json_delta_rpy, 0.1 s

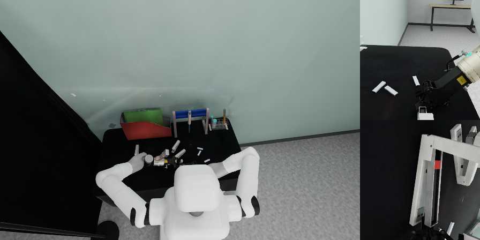R 391 -68 20, 71 19 -68, 66 16 73, 0. L 379 35 91, 6 -93 -36, -100 -6 0, 20. Camera -119 52 1247, 62 -3 -79, -7 -100 -2

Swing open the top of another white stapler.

{"left": {"position": {"x": -0.4, "y": 2.7, "z": 0.3}, "rotation": {"roll": -2.4, "pitch": -0.2, "yaw": 0.1}, "grip": 0.00}}
